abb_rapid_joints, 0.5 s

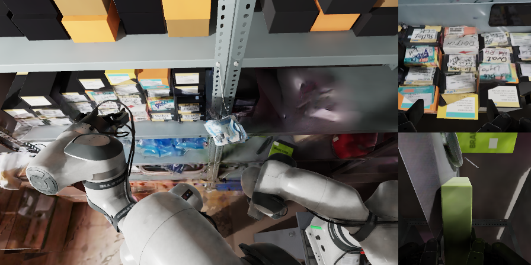R joints 61 99 -4 -99 -87 95 106, 373 -261 20, 85 -53 0, 0 0 100, 37. L joints 48 -56 -3 -169 -66 136 -93, 353 512 642, 83 -2 -56, 1 100 -2, 89. Camera -40 216 1252, 45 0 -89, 0 -100 0
T_ROB_R: MoveAbsJ [61.4,98.8,-3.8,-98.5,-86.9,95.0,106.2], vmax, fine, tool0;
T_ROB_R: g_MoveTo 37.4;
T_ROB_L: MoveAbsJ [48.4,-55.8,-2.5,-168.8,-66.4,135.6,-93.0], vmax, fine, tool0;
T_ROB_L: g_MoveTo 89.2;

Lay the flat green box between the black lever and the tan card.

T_ROB_R: MoveAbsJ [61.0,96.7,-3.7,-101.1,-87.3,94.8,106.8], vmax, fine, tool0;
T_ROB_R: g_MoveTo 0.0;
